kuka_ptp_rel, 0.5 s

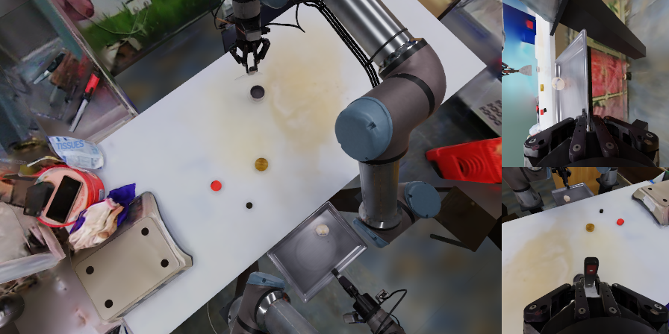R joints 87 -47 45 -68 -81 22, 696 -214 210, -33 17 -93, 44 90 1, 26. L joints -57 -63 121 -100 -64 -248, -104 -13 -18, 80 1 -60, -60 0 -80, 7. Camera 332 78 904, 12 -10 -99, -62 -78 0

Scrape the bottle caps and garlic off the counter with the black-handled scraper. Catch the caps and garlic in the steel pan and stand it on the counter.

R: PTP_REL {A1 0.01, A2 -0.21, A3 0.36, A4 -0.13, A5 0.00, A6 -0.03}
R: GRIP(0.3)
L: GRIP(0.0)
